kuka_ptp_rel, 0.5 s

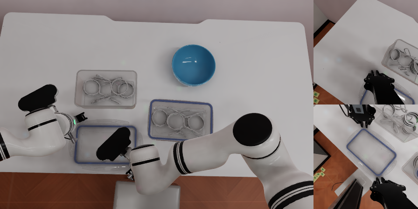R joints 71 122 11 73 58 -55 -123, 174 26 17, 1 8 -100, 72 -70 -5, 13. L joints -34 -95 -31 -84 -33 65 82, 309 236 18, 21 9 -97, 52 -85 4, 15. Camera 160 -8 846, 25 -2 -97, 2 -100 3

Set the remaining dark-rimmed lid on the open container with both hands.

R: PTP_REL {A1 2.37, A2 0.17, A3 -1.21, A4 -1.36, A5 2.51, A6 1.94, A7 0.23}
R: GRIP(12.9)
L: PTP_REL {A1 0.25, A2 -0.69, A3 0.15, A4 -0.31, A5 0.83, A6 0.57, A7 -0.64}
L: GRIP(13.9)
